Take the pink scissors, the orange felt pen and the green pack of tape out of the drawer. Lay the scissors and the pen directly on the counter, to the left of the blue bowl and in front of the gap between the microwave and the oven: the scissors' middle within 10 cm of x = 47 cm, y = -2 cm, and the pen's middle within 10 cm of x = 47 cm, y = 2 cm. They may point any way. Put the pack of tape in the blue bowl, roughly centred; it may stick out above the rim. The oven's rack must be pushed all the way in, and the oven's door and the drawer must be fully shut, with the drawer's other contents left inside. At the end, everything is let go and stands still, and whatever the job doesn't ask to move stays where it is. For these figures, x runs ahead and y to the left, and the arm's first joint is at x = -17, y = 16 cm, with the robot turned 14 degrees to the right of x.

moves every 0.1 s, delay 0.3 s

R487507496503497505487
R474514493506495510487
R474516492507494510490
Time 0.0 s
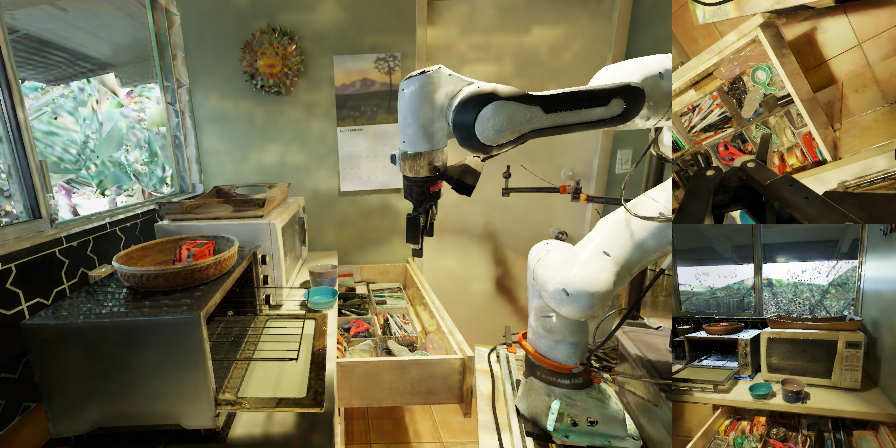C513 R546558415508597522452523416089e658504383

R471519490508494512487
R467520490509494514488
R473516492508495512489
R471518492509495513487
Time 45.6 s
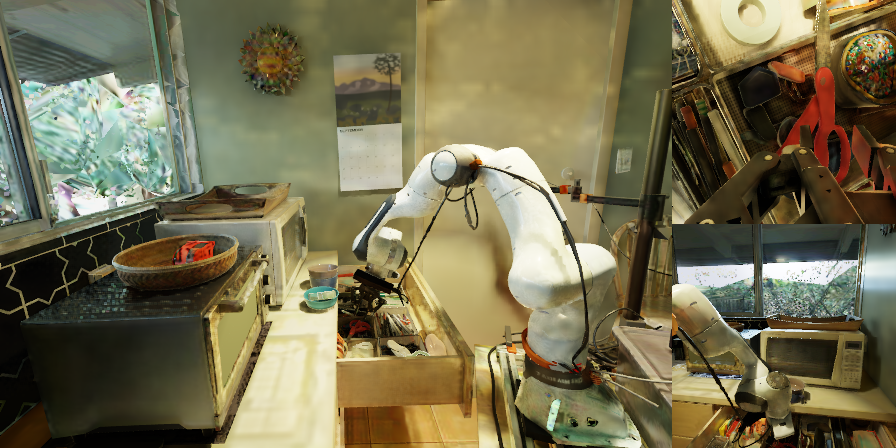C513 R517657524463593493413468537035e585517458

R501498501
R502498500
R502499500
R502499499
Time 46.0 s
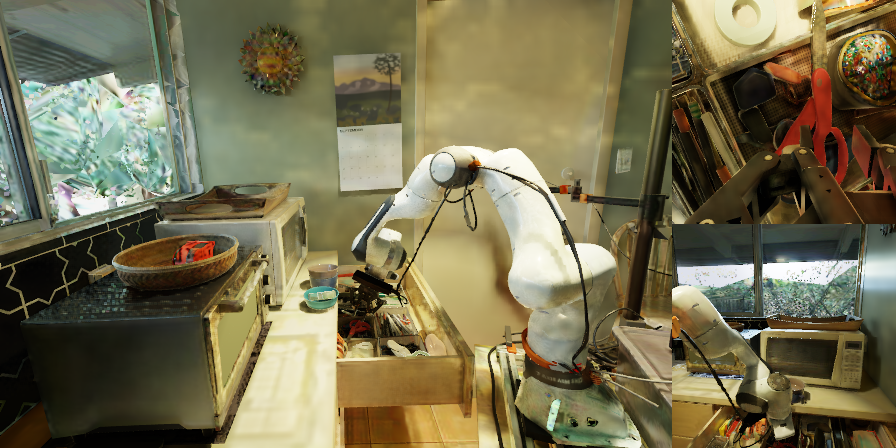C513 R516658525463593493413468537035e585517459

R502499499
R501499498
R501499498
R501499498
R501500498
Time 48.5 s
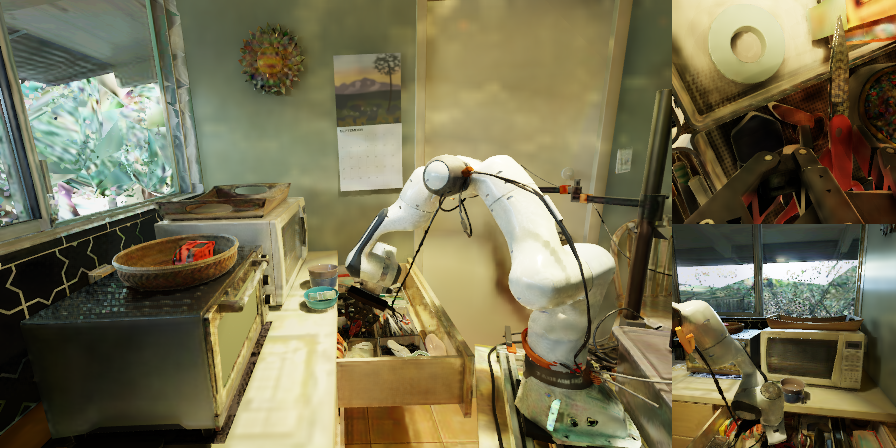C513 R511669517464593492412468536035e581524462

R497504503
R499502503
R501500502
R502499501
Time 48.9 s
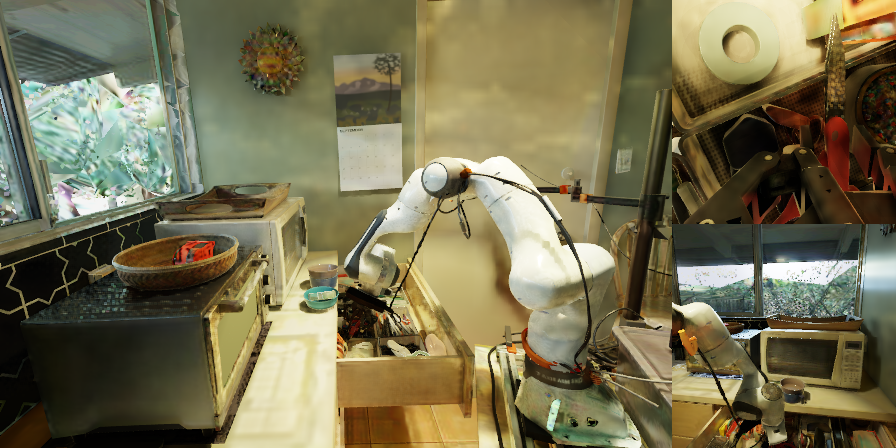C513 R509670518463593493412468536035e580525463

R502498500
R501498499
R501498498
R500498498
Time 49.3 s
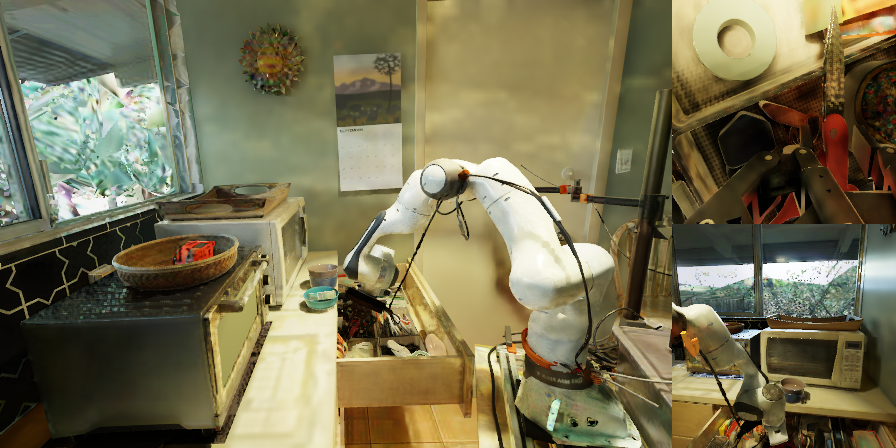C513 R509671519463593493412468536035e580526463

R501498498
R501498499
R501498499
R501498499
R501498499500500500465
R501498499500500500465
R501498499500500500468
R501499498500500500476
R501499498500500500476
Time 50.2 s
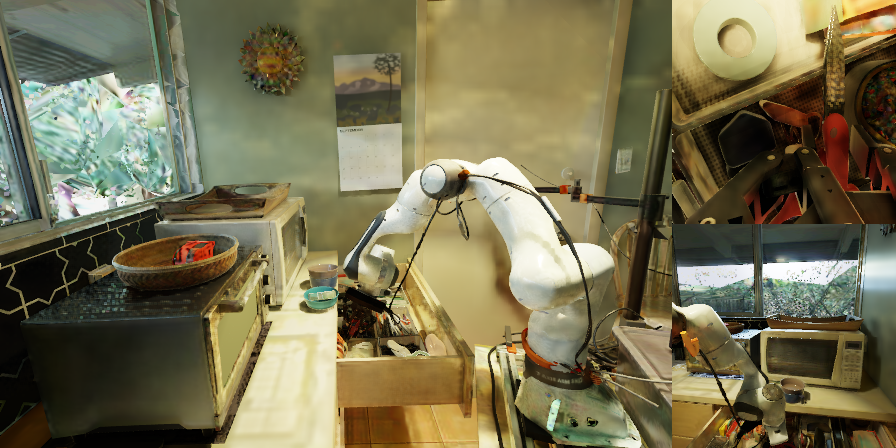C513 R509671519463593493412468536029e579526463

R501499498500500500476
R501499499
hold
hold
hold
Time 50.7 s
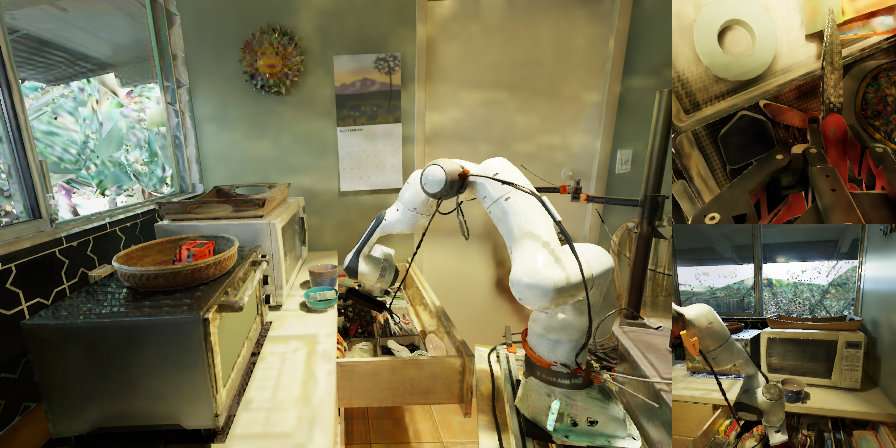C513 R509671518463593493412468536024e580525463

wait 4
R504488497
R509476495
R513465492
R516458490
R517449486
R518443483
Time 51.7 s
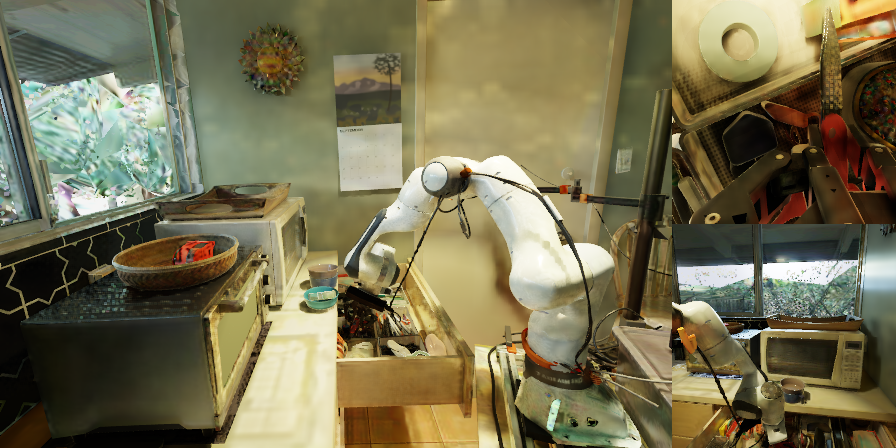C513 R510668518463593494412468536024e581523461

R516435479
R514430476
R512427473
R510427472
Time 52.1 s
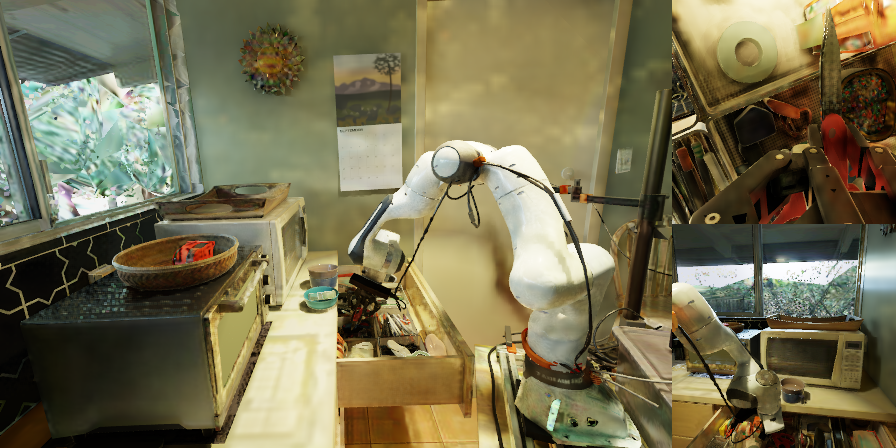C513 R513654516463593494412467534024e585513453

R508432472501496495490
R506438473504490492490
R503444474507486489490
R500448475509483488490
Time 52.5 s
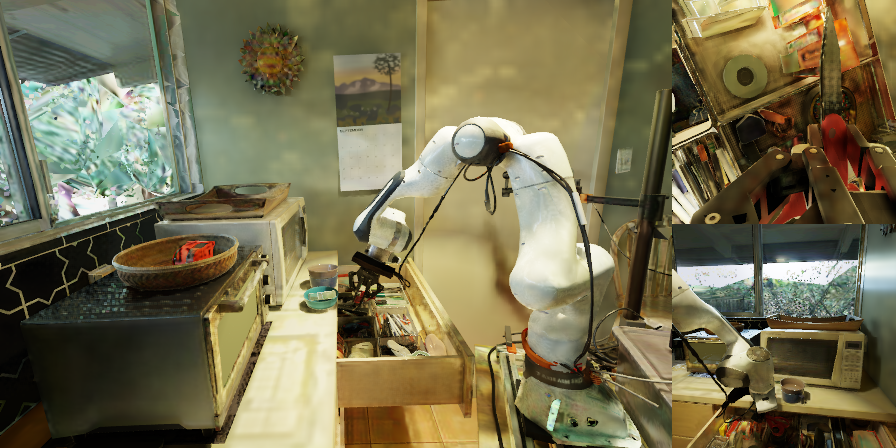C513 R514633510461592493413465534024e592501440

R498451476510482487490
R497451478510482487490
R499466486507488490490
R501480495505495494490
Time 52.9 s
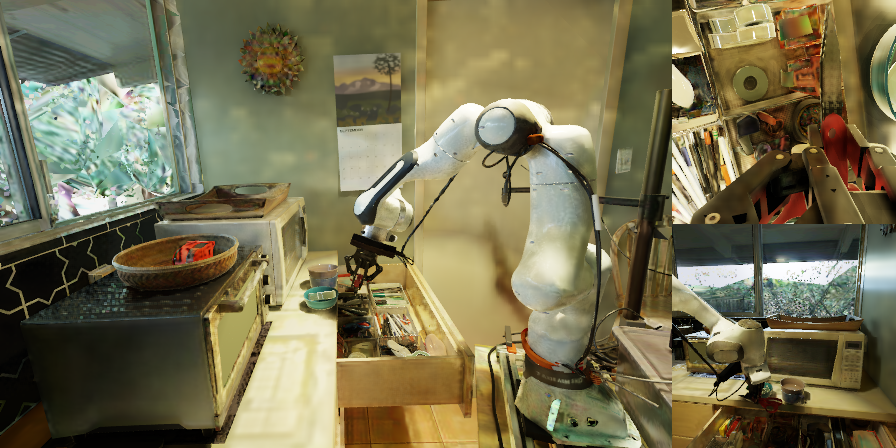C513 R513613500470595495405471514024e598494425

R502493503503499496490
R503502506501501496490
R503505506501501496490
R503504506501501496490
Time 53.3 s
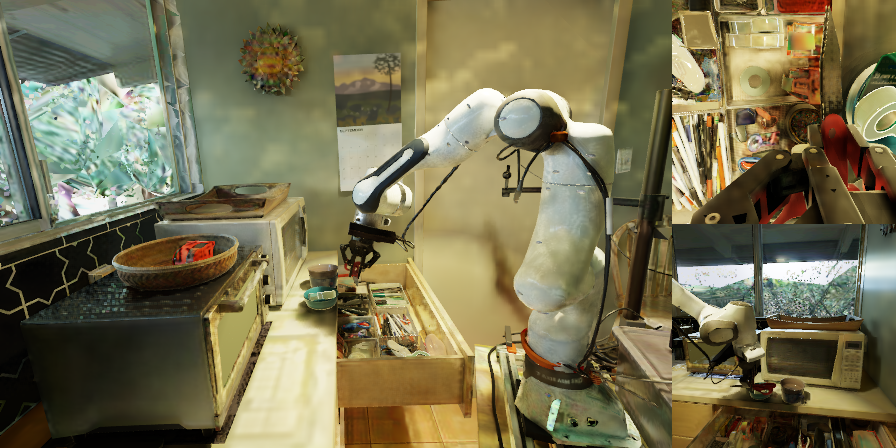C513 R512604496475597497403475502024e602491418

R501503506501501497490
R500502505
R498501505
R497499504
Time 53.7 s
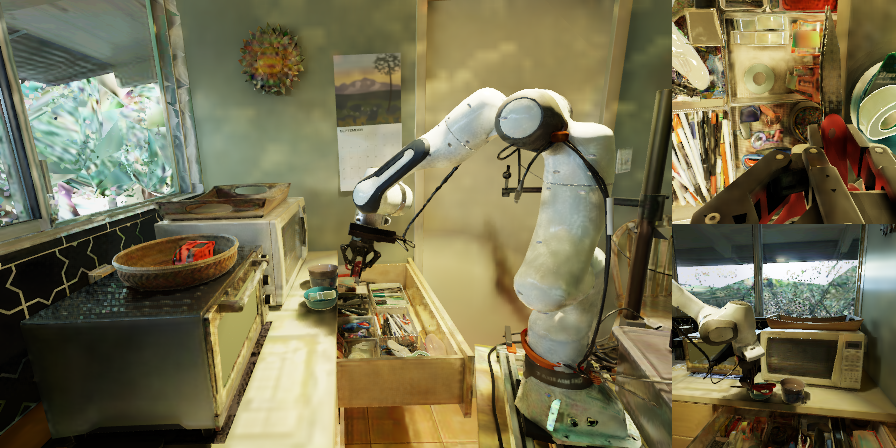C513 R513605496477597498403478502024e602491418

R497499503
R499499502
hold
hold
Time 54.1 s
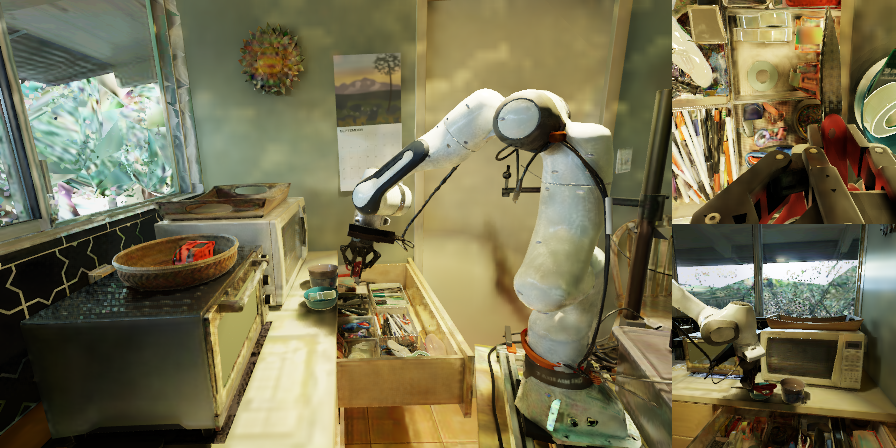C513 R512605497478598499402478502024e601492419

hold
hold
hold
R491500487
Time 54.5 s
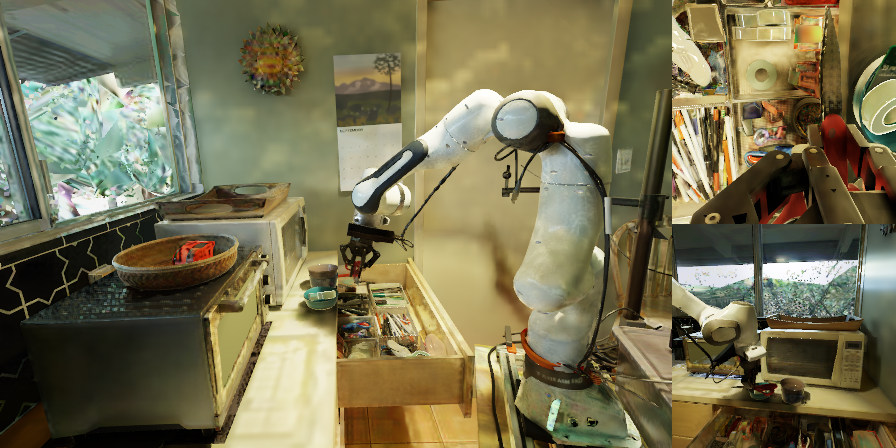C513 R512605497478598498402478502024e601492419

R481500476
R473501466
R469501460
R468501459
R470501462
R470501463
R470502464
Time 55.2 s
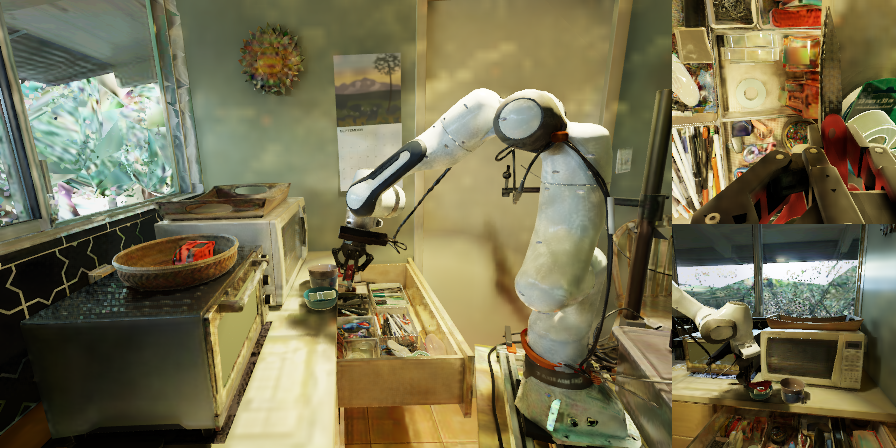C513 R505605488479598497402479502024e600492418

R470502464
R468503464
R467503463
R466503464
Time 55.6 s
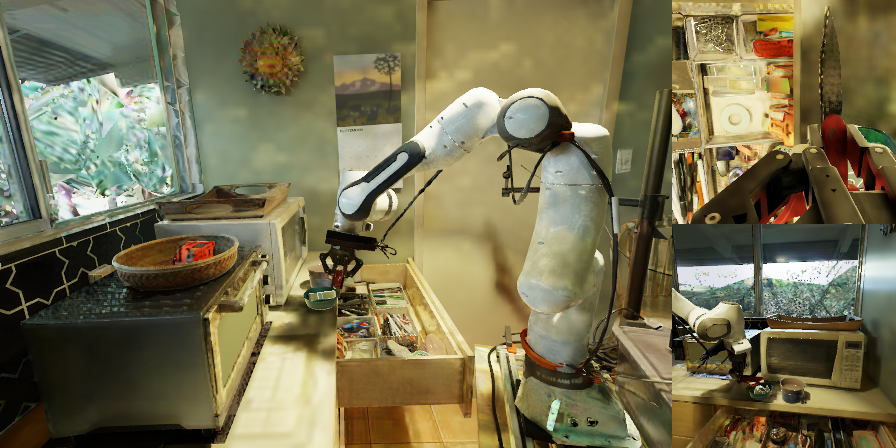C513 R495605475480598497402480501024e598492416

R465503464
R464504464
R465505465
R467515468
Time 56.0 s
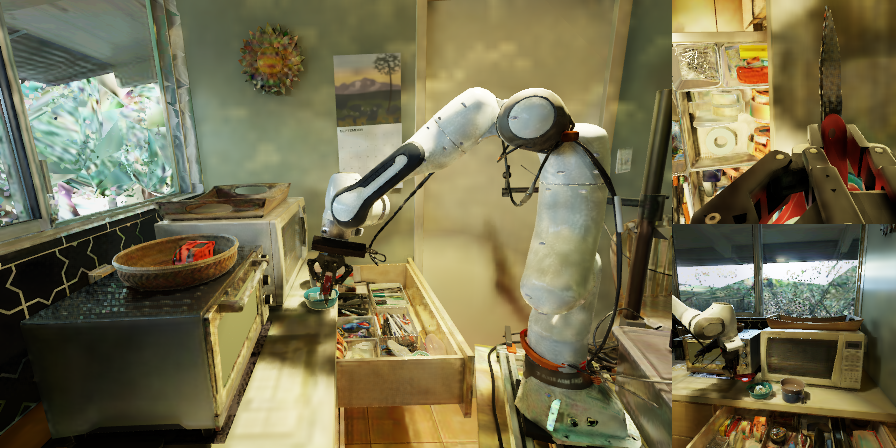C513 R487605464480598498402480501024e596492416

R469524470
R476523479
R483530487
R488532494
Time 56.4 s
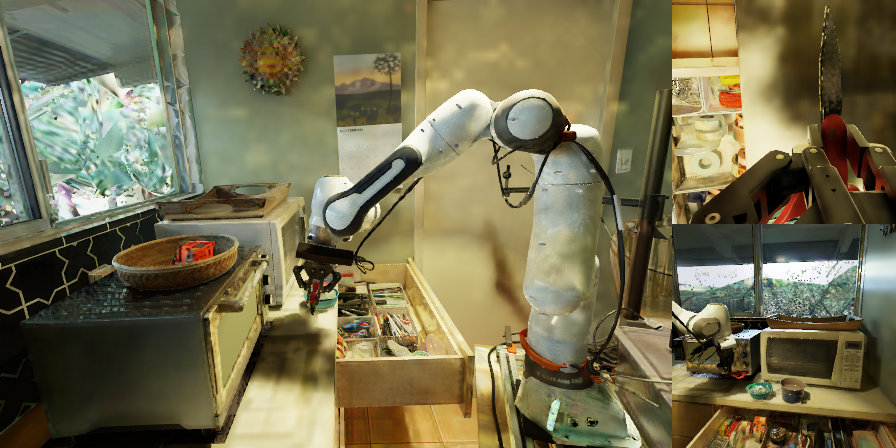C513 R480607455480598498402480501024e593493416

R491528497
R493527497
R494524497
R495521497
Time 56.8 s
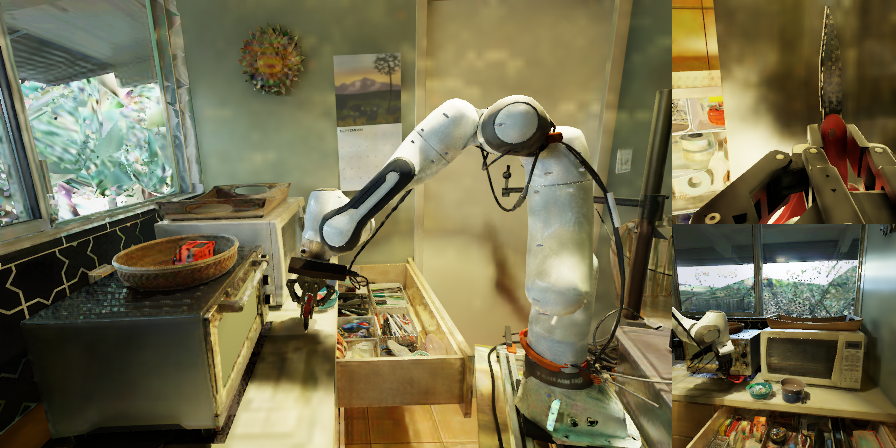C513 R476615451480598498402480502024e588495420

R497518497
R498513497
R498511497
R498510497
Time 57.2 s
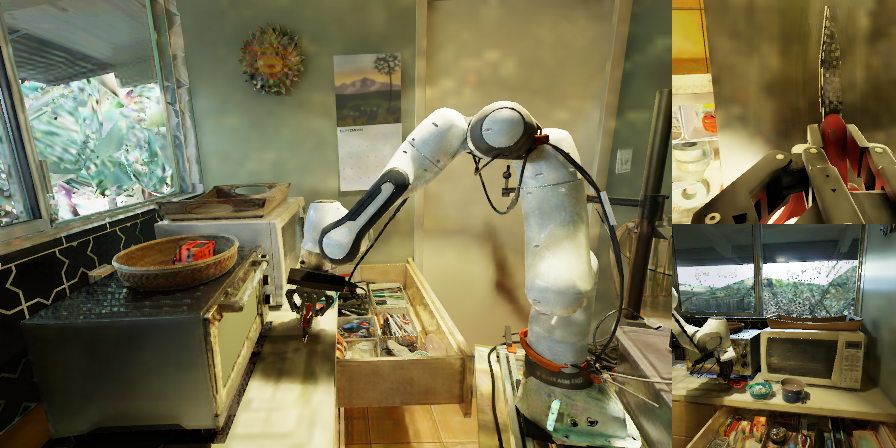C513 R475622451480598497402480502024e584498423

R499509497
R499510497
R499511497
R500510497
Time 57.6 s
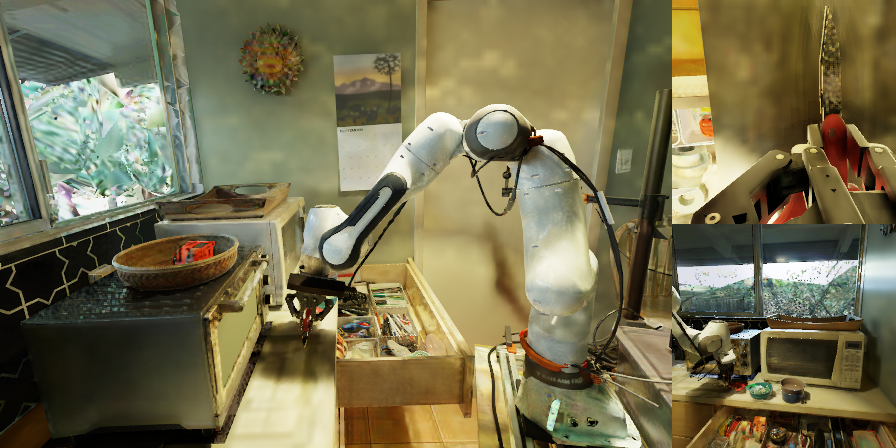C513 R474625451480598497402480502024e583499424

R500508497
R500505497
R500503497
R500502497
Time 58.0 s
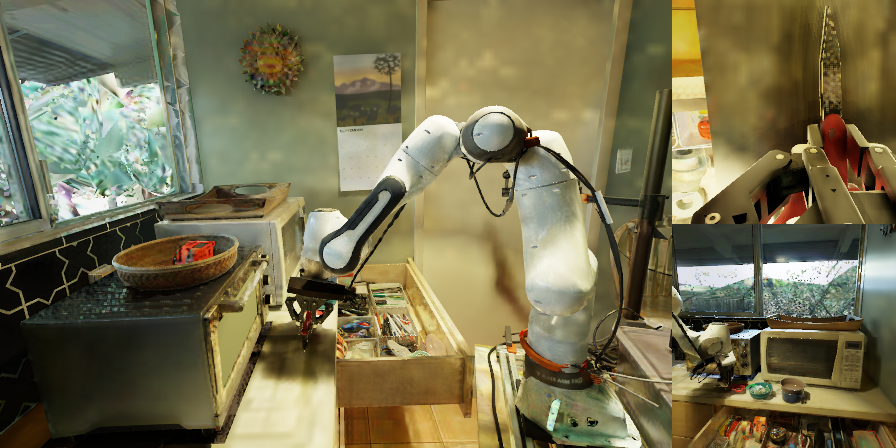C513 R474627451480598497402480502024e582499425

R500501497
R501501497
R501501498
R502500499
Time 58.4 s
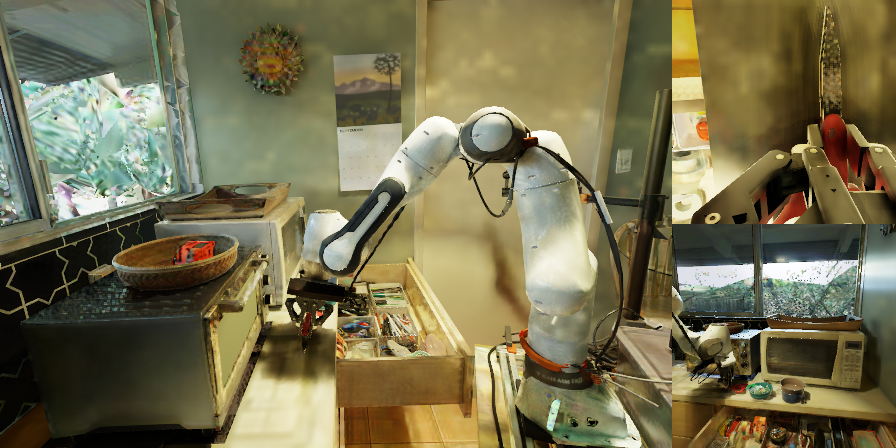C513 R474628451479598497402479502024e581500425

R503500499
R503500499
R503500499
R503500499
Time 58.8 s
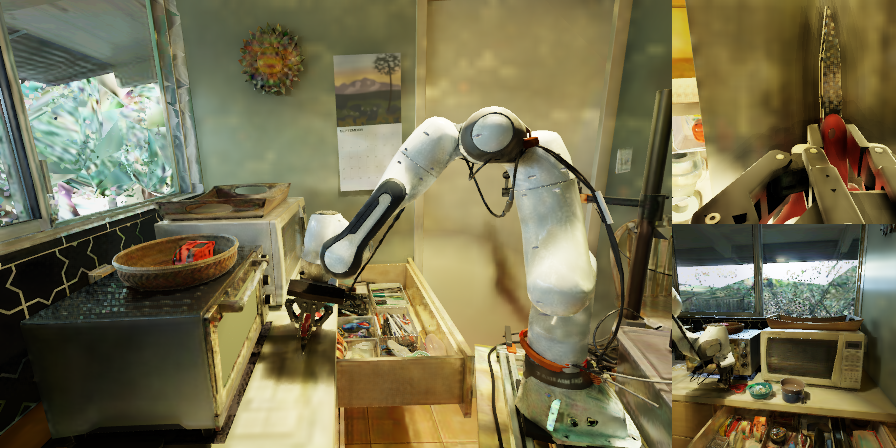C513 R473628450478597498403478502024e581500425

R502500500
R502500500
hold
R501500500499500499514
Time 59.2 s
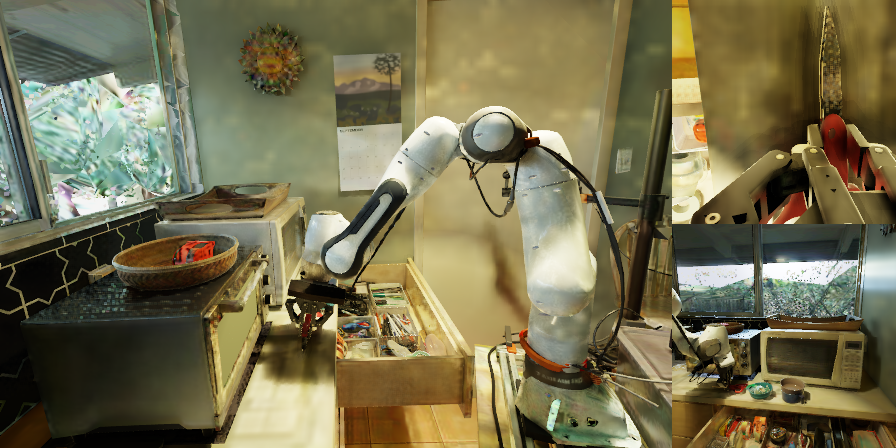C513 R474628450478597499403478502024e581499425

R501500500499500499510
R501500500499500499510
hold
hold
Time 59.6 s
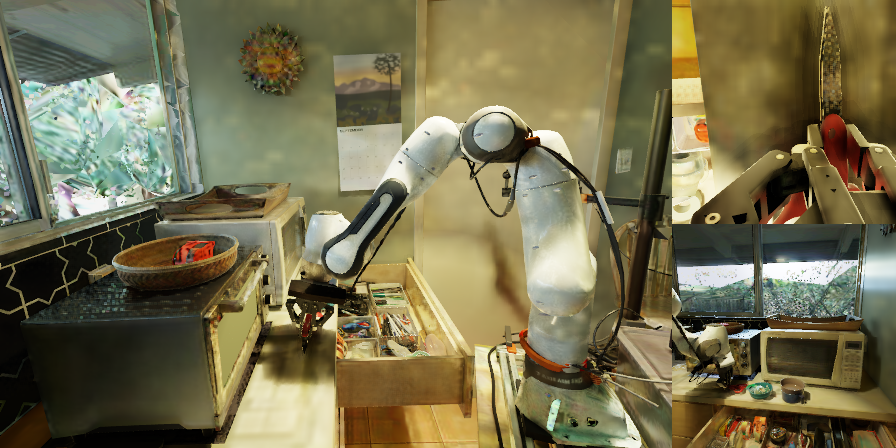C513 R474628450478598499402478502027e581499424

hold
hold
hold
hold
hold
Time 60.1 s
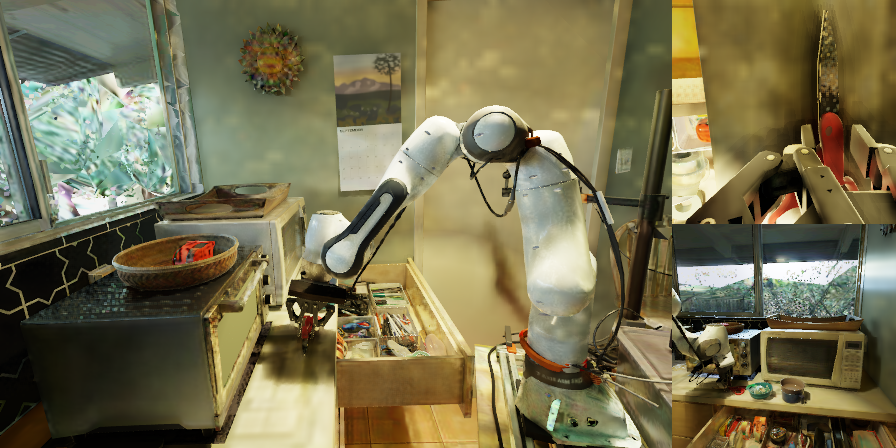C513 R475628450478598499402479502033e582499424

hold
R498501500
R498501500
R497501500
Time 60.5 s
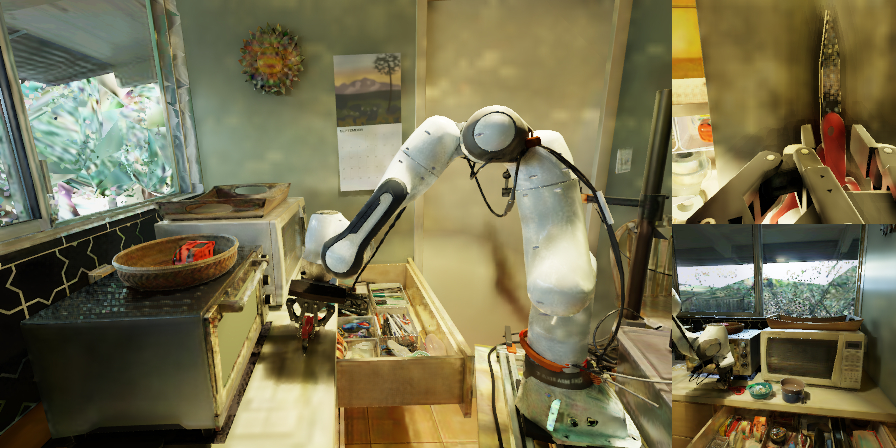C513 R475628450479598498402479502033e582499424

R497501500
R497501500
R497501500
R497501500
R498501500
R498501500
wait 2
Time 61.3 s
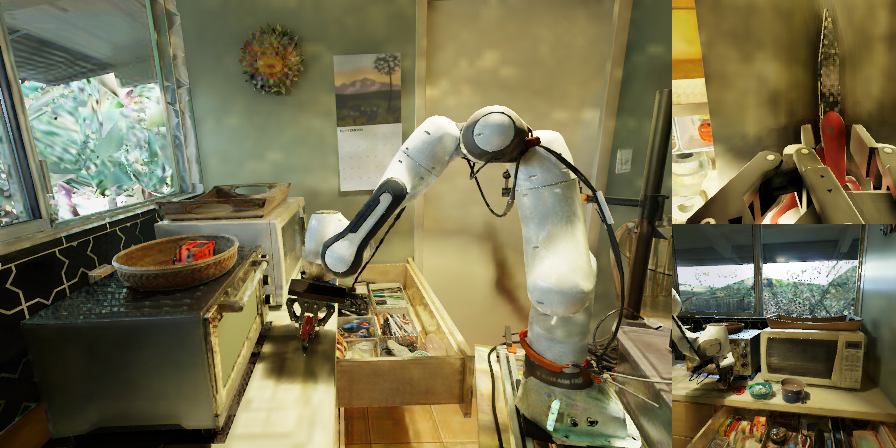C513 R475628450479598498402479503033e581499424

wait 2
R505483500
R511466501
R519452509
R527441517
R533450527
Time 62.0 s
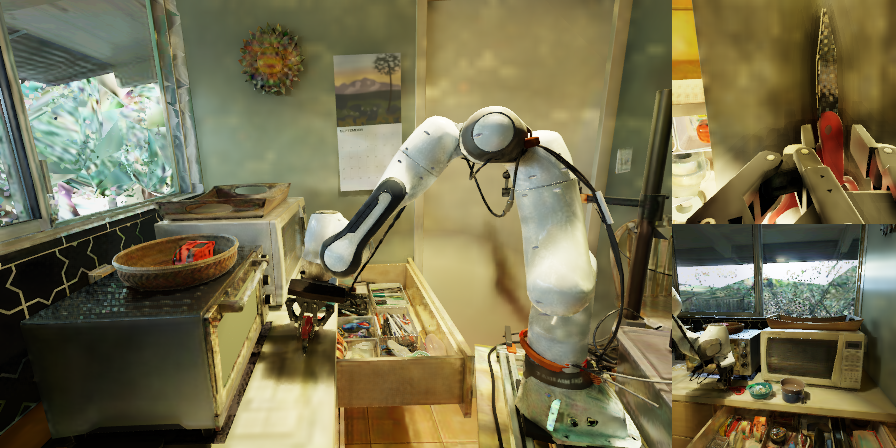C513 R474627450479598497402479502033e582499424

R537464533
R539478537
R531489527
R529493528
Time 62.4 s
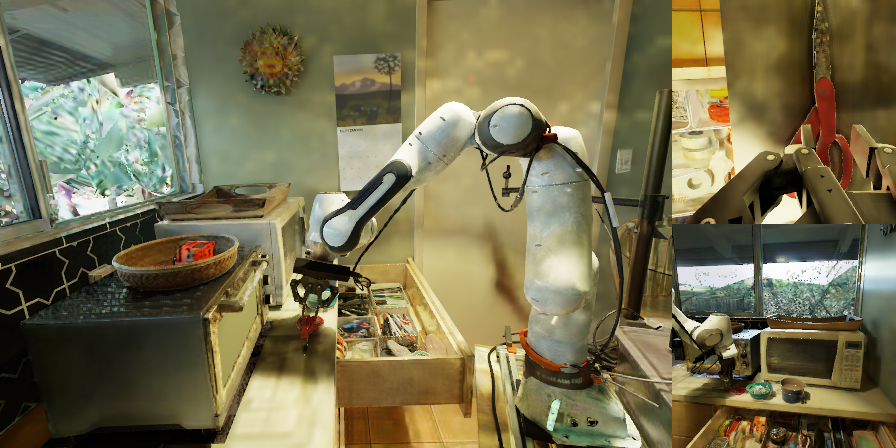C513 R479615456478598496402479502033e589495421

R529494529
R532494535
R527493527
R527492528
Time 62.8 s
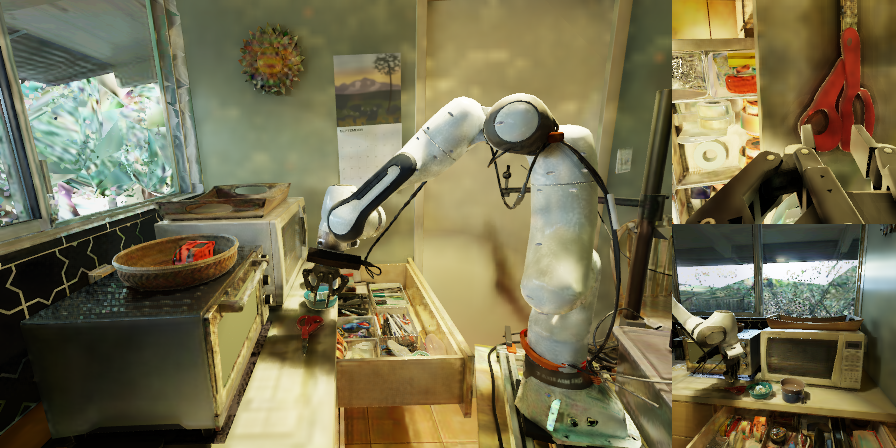C513 R487613467479598496402479502033e593494420

R528492529
R530492534
R525492526
R526492528
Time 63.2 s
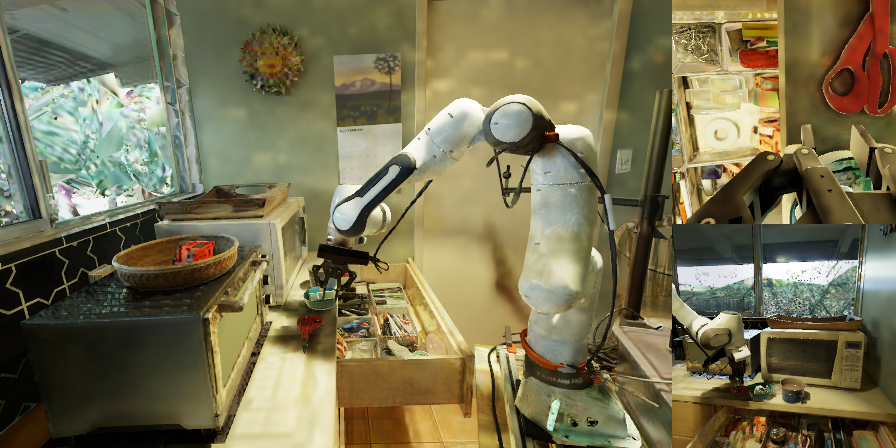C513 R493614477479598496402479502033e594494422

R525492530
R528492535
R522492528
R521493530
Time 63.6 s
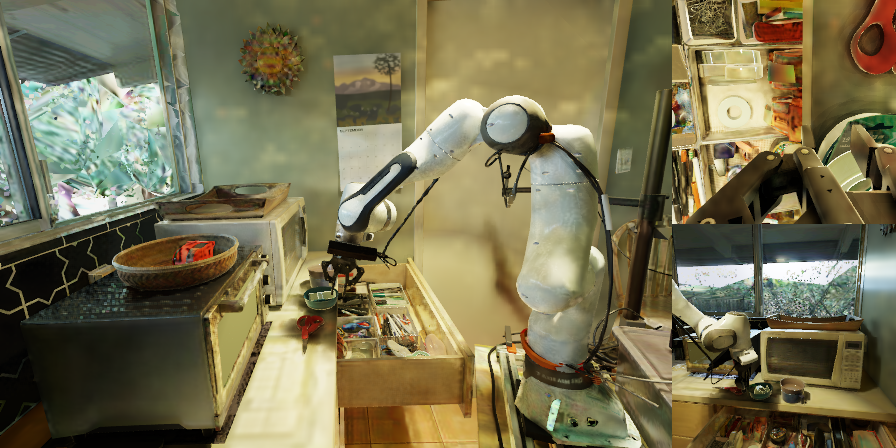C513 R500614486479598497402479502033e595494423

R520494532
R522496537
R517496530
R518499532
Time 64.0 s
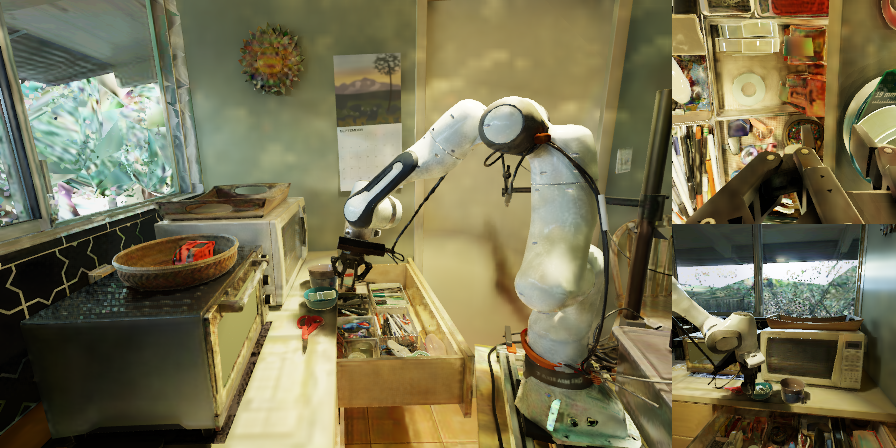C513 R506614494479598497402479502033e596494425

R518501533
R521503538
R517501530
R517504532501501501493
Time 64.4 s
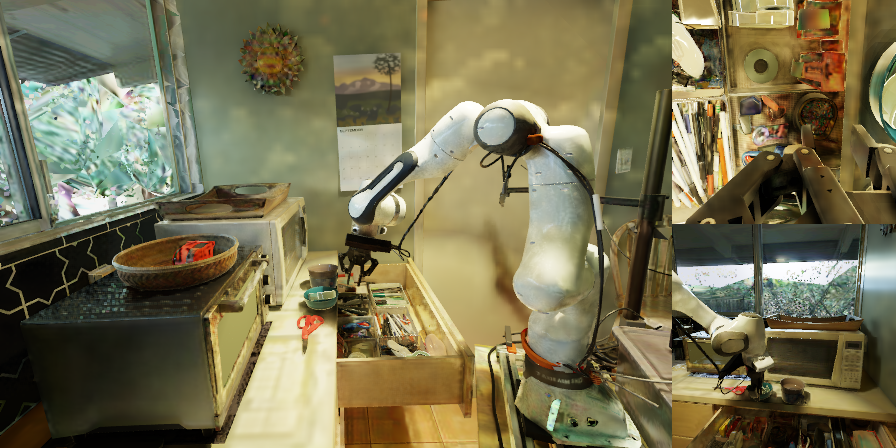C513 R512615504479598497402479502033e596495428

R517506533501500501493
R520508538501500502494
R515505531
R515509532501501502500
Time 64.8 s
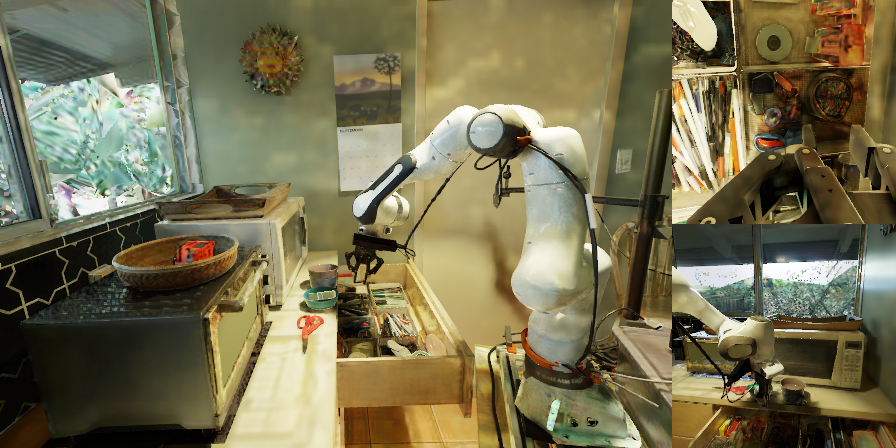C513 R518617513479598497402479502029e596497433

R515512533502501503500
R517515538502501504500
R513511532503501504500
R513514533503501504493
